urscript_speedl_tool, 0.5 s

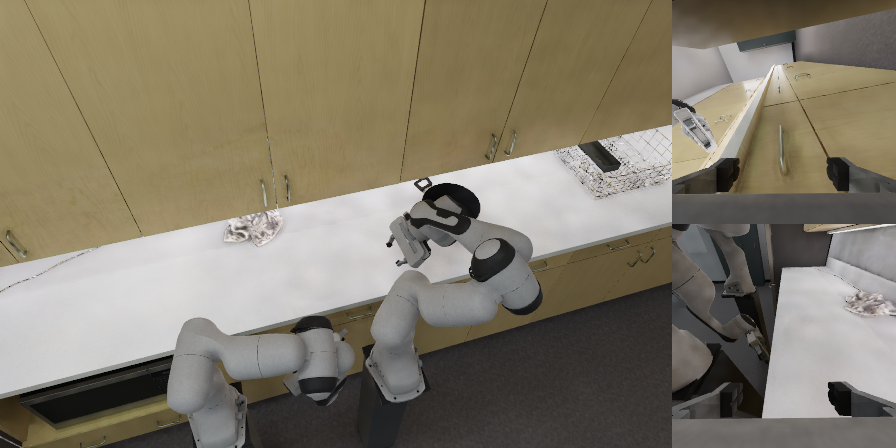R 210 1361 1016, -66 71 -23, -31 3 95, 76. L 27 1667 847, 70 -4 71, -10 98 15, 78. Camera 1541, 0 76 65, 100 0 0

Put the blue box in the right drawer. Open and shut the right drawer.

speedl(in_tool([0.000, 0.000, 0.000, 0.00, 0.00, 0.00]), a=5) # right
rq_move(1) # right
speedl(in_tool([0.000, -0.001, 0.001, -0.01, 0.00, -0.01]), a=5) # left
rq_move(1) # left
